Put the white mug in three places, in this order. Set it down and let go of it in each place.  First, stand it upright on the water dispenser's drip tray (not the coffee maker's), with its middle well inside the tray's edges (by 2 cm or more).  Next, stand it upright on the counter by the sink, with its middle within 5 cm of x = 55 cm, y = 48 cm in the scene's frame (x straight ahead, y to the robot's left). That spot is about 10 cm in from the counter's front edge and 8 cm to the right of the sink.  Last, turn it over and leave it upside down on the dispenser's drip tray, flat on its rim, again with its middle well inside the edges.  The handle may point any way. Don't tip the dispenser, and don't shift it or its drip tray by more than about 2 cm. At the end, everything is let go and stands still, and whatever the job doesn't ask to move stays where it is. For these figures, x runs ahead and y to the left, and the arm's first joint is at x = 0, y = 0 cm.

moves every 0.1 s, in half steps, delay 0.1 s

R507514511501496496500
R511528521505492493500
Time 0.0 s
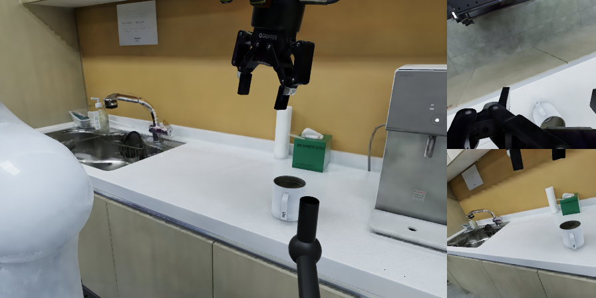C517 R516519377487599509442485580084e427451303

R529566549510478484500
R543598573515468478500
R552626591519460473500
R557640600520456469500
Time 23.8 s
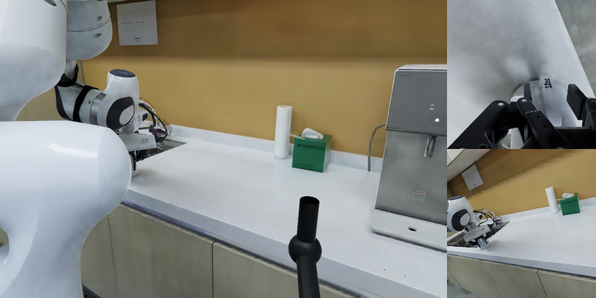C517 R419591490484593534409500458046e436464377

R534448431494516511500
R536444432485540524500
R532444441477562539500
R520454463471578549500
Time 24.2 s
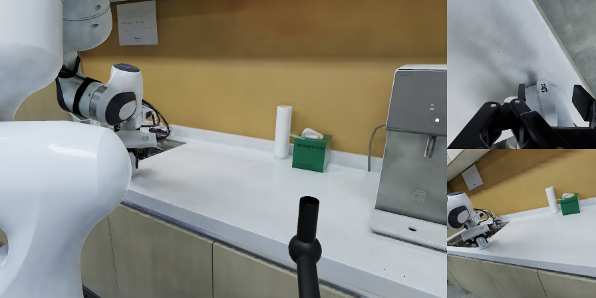C517 R422587484481593532405491469052e438460372

R514466480469586555500
R507476492470590559500
R506482500472592564500
R506484507473590567500
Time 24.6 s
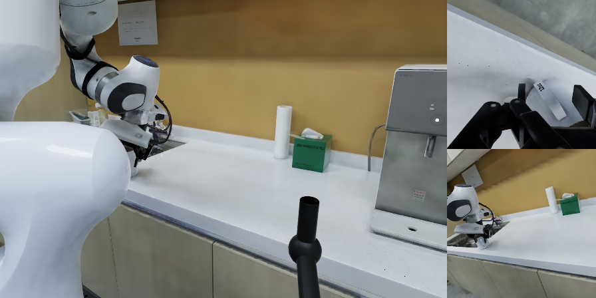C517 R423581480467590529408462512052e441457367

R507486509475588569500
R509488510473586573500
R511490510474584576500
R512496509474582578500
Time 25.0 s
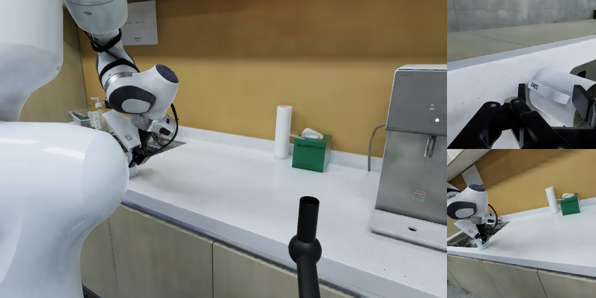C517 R423579481450578537442438552052e444457367

R513504505473580580500
R514512503474576582500
R514518503475574585500
R514522503478570590515
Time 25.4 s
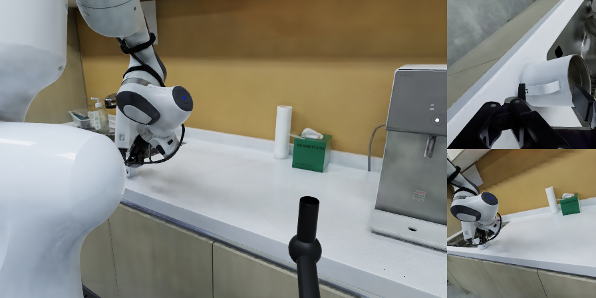C517 R423576482439561551489430571052e447457367

R516526502481566593515
R517528500485560594512
R517530500488556596500
R515532499495550596500
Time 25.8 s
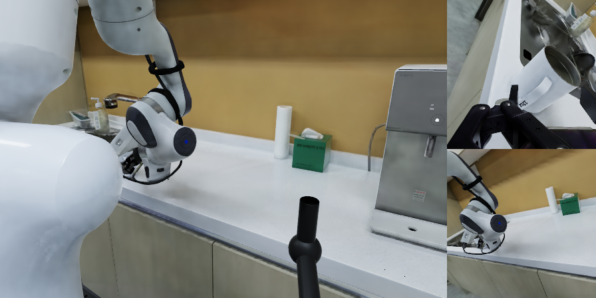C517 R423577484437531571549445567067e452460372

R513534498499544596500
R508538503502538592500
R503540510505532591500
R487540529503524573500
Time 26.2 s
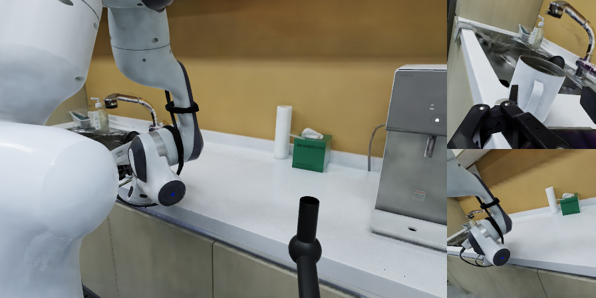C517 R424577484448501585582474551067e458468380

R470538547501518560500
R465532555498510540500
R463526555497504526500
R474522542494500515500
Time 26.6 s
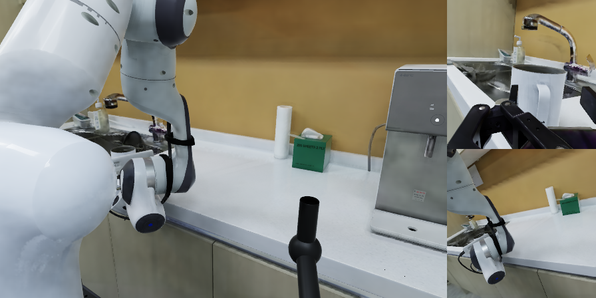C517 R420580489458485590591494541067e463478389

R483520530493498512500
R489524517492496510500
R492526510491496507500
R492528505491496507500
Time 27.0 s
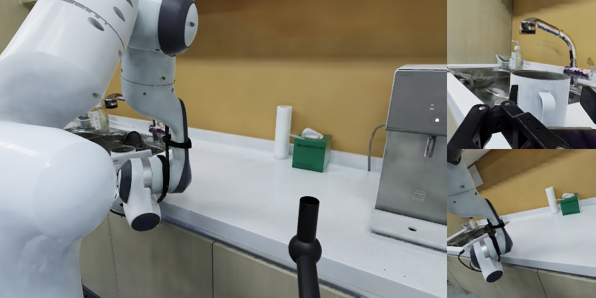C517 R419579493460482590591496540067e463481391

R490528503491496507500
R491528501489496507500
R491528501489496507500
R491526501492496505500
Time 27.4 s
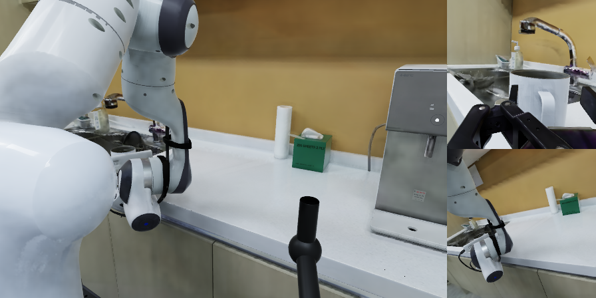C517 R419580494460482590591497540067e463481391

R493518502494498504500
R495510502
R497504501
hold
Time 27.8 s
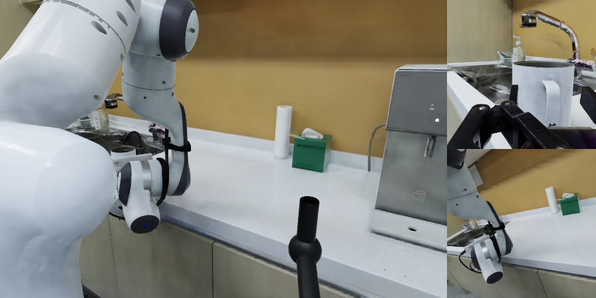C517 R418583494459484590591501541067e463483392

R500496500
R501496498
R501496498
R501496498
R501496498501498498460
R501496498501498498460
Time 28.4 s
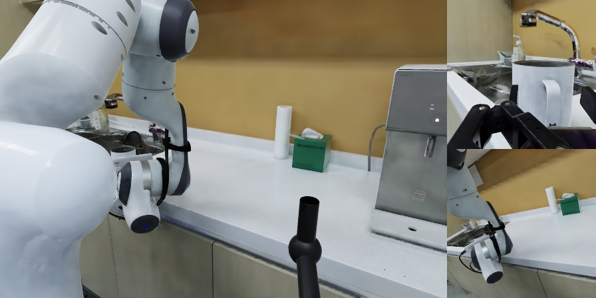C517 R418583494459484590591501541067e463483392

R501496498501498498460
R501496498501498498460
R501498498501498498460
R501498496501498498466
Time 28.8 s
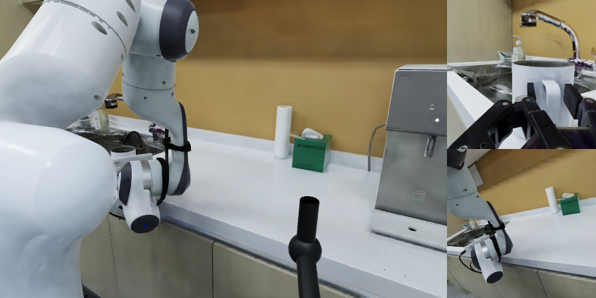C517 R418583494459484590591501541034e463483392

R499498496501498498476
R499498496501500498486
R501498496501500498486
R501498496500500500486
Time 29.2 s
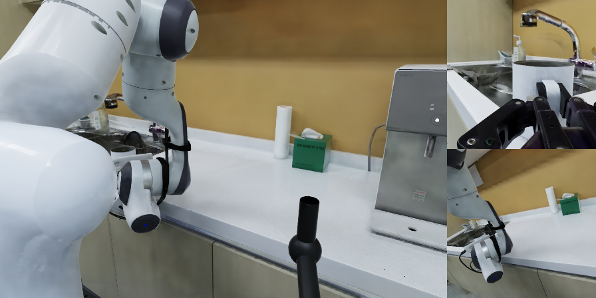C517 R417583494459485590591501542014e463483392

R501498496
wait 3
R501488496
R503476497
R506448496
R510420495
R510412495
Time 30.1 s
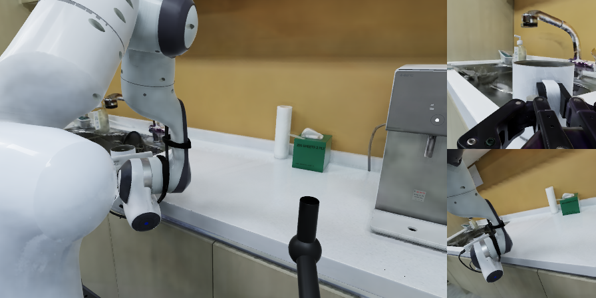C517 R418581493458485590591500542014e462480390

R508412495
R506436496
R503460497
R502480501500504506490
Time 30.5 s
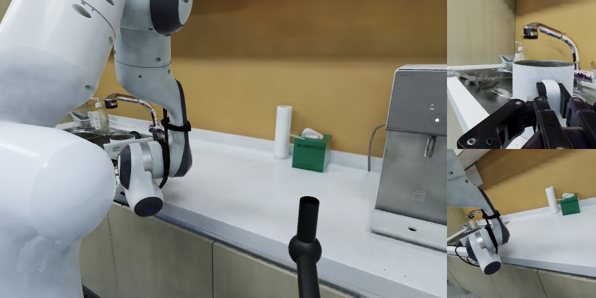C517 R419571493457485589590498543014e461473385

R501490503500504506490
R504494508501504504490
R504494508
R504494508
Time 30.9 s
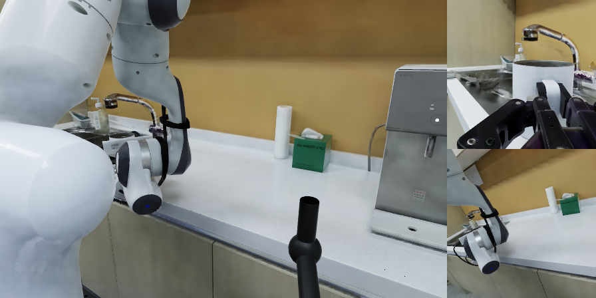C517 R419570492458485589590499543014e461471383

R502496505
R502496505
R501496504
R501496504
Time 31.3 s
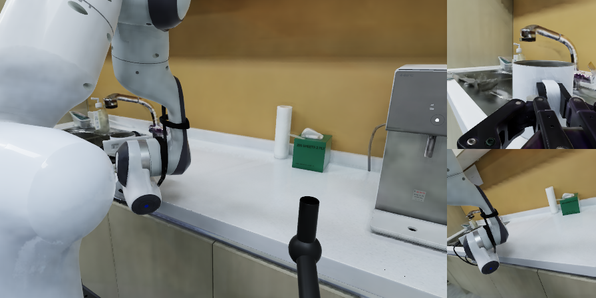C517 R419570492459485590591500542014e461471383

R499498504
R499498502
hold
hold
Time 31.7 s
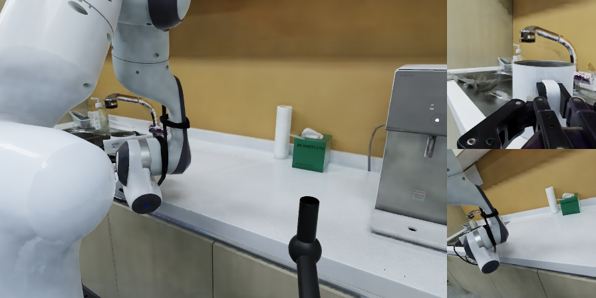C517 R419569493459485590591500542014e461471383

hold
R516500491500502494490
R532500482503504486490
R579496459507510464490
R618492434511514442490
R650484410512518426490
R662478395513516417490
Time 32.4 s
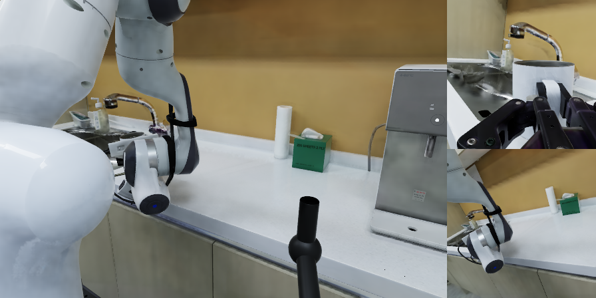C517 R431570490463488592592485535014e462469380

R663476387512516415490
R659476386511516412490
R654480388510514410490
R651484389508514409490
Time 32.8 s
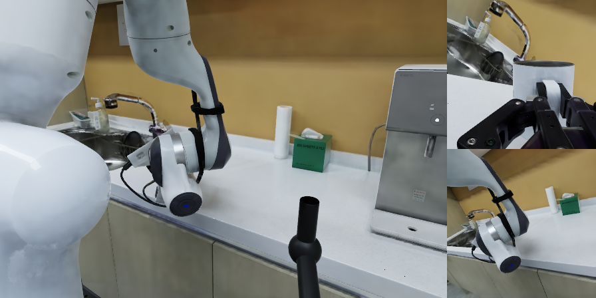C517 R458567477470495595582448523014e464461369

R651488391504512408490
R652490392502514407490
R652492394500512406490
R654494394498512408490
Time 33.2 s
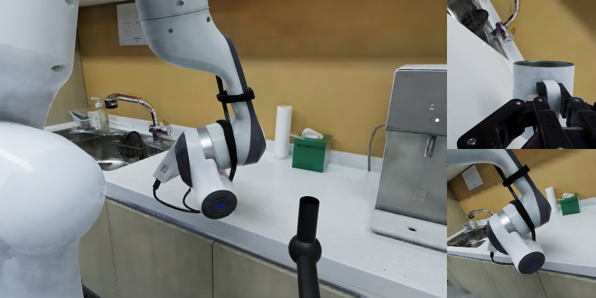C517 R483565463479502598555417514014e465456358

R654496394494512406490
R654498394492512405490
R654500394490512405490
R655502397488510404490
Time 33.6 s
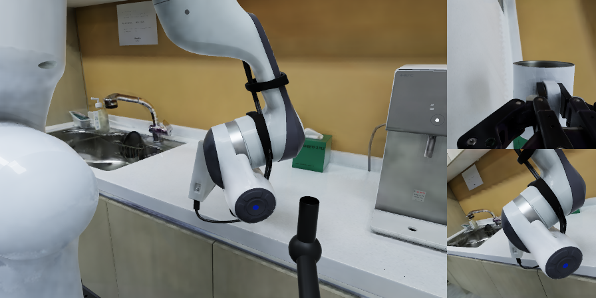C517 R505564450489509599521403511014e467453351

R656506400484510405490
R659508403481510406490
R660512405481510408490
R660516405478508409490
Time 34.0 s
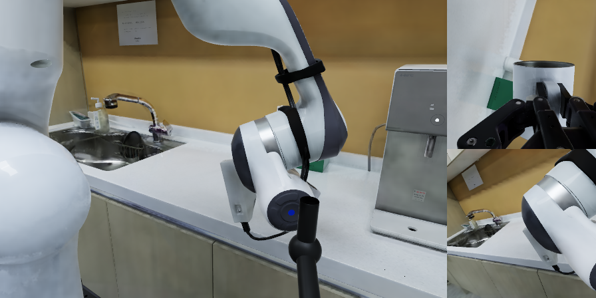C517 R531564434506516599474405517014e469452345

R662524406475508410490
R664534407472508413490
R663542409469508416490
R665548411468510418490
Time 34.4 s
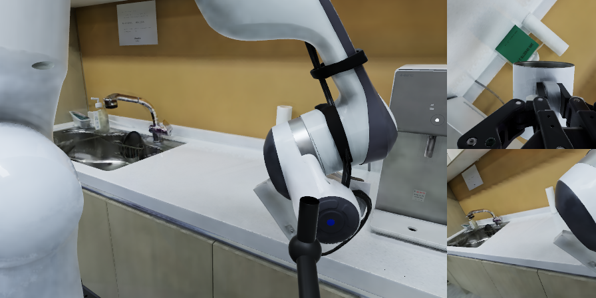C517 R555563420522518596440425527014e474454344

R666552414465510421490
R668552414465512421490
R669554417466514424490
R669554417465514426490
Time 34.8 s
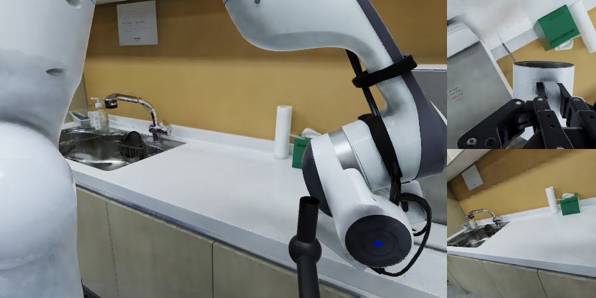C517 R577567407535520591420455541014e482459346

R654566429469512433490
R639576440473508439490
R608588461479504454490
R583598477481502463490
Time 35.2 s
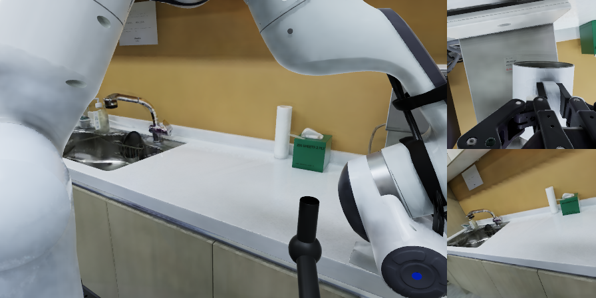C517 R596572398547519586415482550014e491465349

R556590493486500476490
R538578501489498483490
R526556503492498486490
R521538501493498489490e521540523
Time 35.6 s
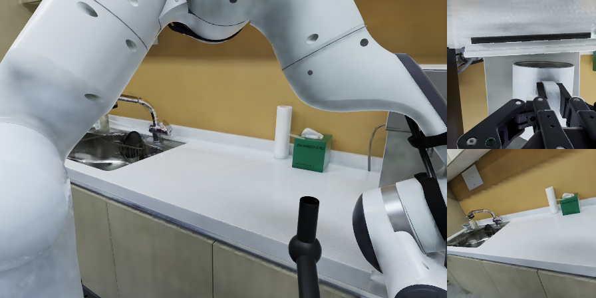C517 R604584396551518584415494552014e500476354

R518522496495500490490e515528518
R513516494495500490490
R509514493493498491490
R507514494493498491490
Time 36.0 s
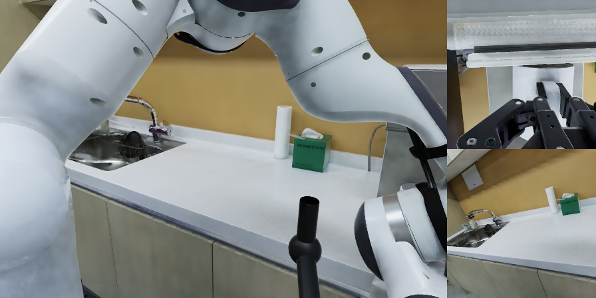C517 R606586396551517584415495552014e502479355

R506514496492498493490
R506514496492498493490
R505514498494498493490
R503512497495500496490
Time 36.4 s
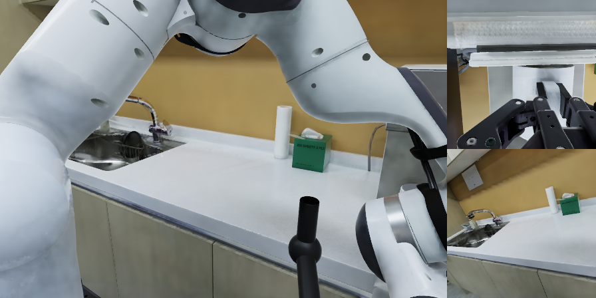C517 R606587396551517584415497552014e502479356

R501512498
R499510497
R499510497
R499510497
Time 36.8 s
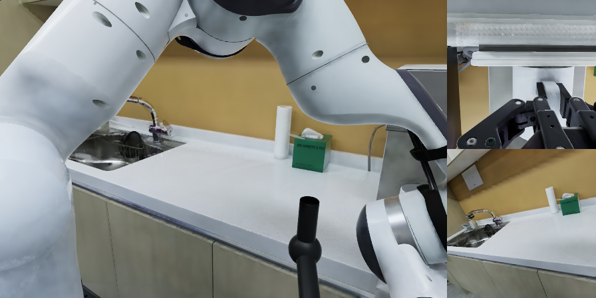C517 R607587396551516584415500552014e503480357

R499510497
R499510497
R499510497497500501524
R499510497497500501524
R499508497497500501523
R500498500500500500514
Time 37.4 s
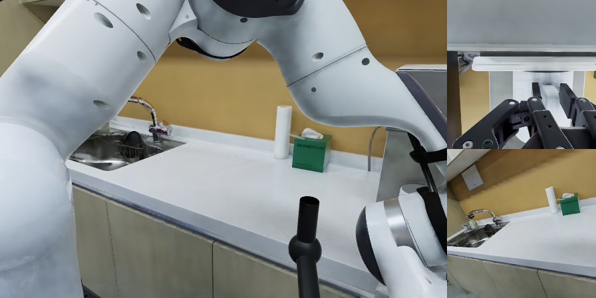C517 R607589395551518584415499552028e503481357

R503488503501500498505
R503484503
R501486503
R499490502
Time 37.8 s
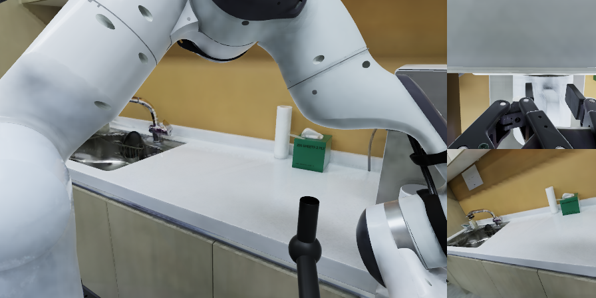C517 R607589395551518584415500552038e503482357

R498492499
R496492499
R496492499
R496494499
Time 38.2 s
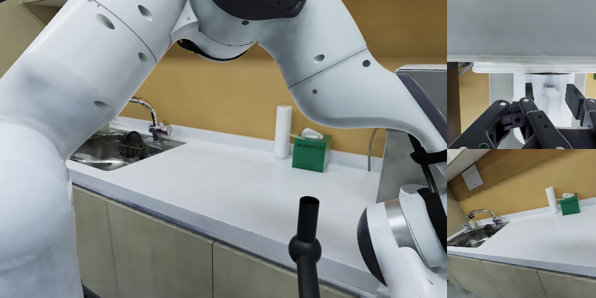C517 R607589396551517584414500552038e503481357

R491492490500500500529
R483492481499500502529
R470482459499500502526
R457470442500498500517
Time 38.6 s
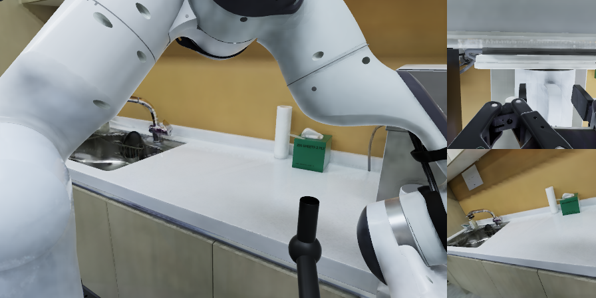C517 R607588395552517584415500552051e503481357

R445460429500496500508
R437450422e469450469
R440452431504494499500e469456474
R444458443504494499500
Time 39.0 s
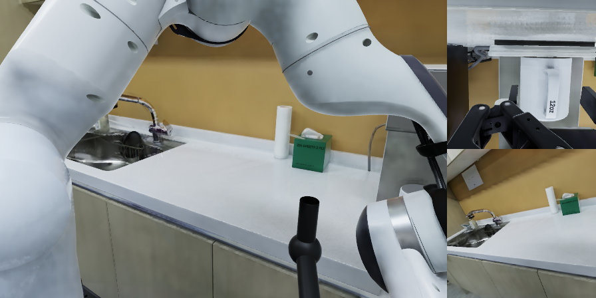C517 R603584384553519583416501554068e500475353

R455474473504494501500
R466484494502494501500
R476490508502492501500
R481494510502492501500
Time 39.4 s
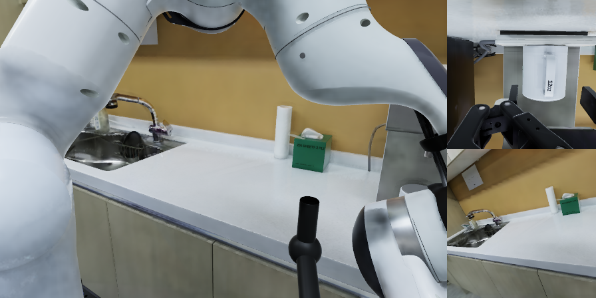C517 R599580377554518582416500555068e497471351

R485496507502492501500
R486496503502492501500
R489496502502494501500
R494496500
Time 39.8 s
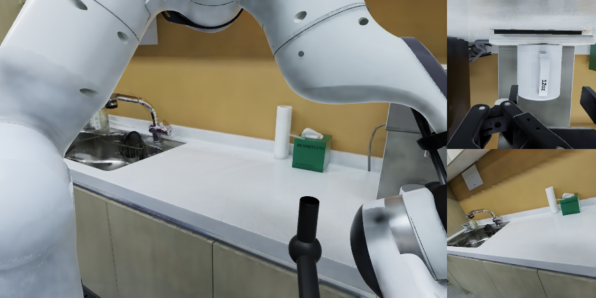C517 R597580378552518583415500553068e497471351

hold
hold
hold
hold
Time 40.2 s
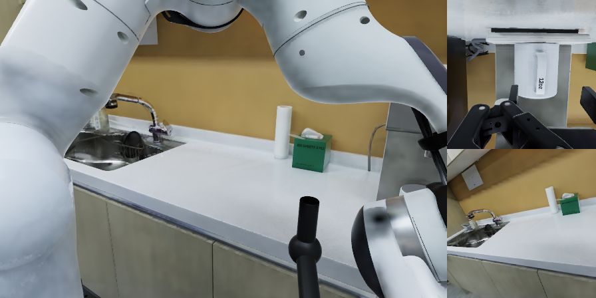C517 R596579378551518584414500552068e497471351

hold
hold
hold
hold
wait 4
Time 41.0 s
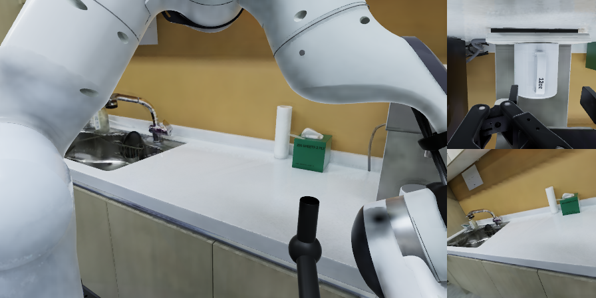C517 R596579378551518584414499552068e497471351

hold
hold
hold
hold
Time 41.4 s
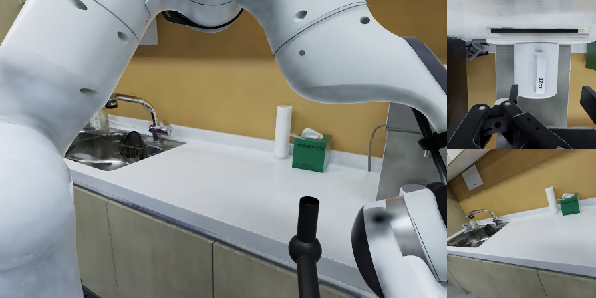C517 R596579378551518584414499552068e497471351

done
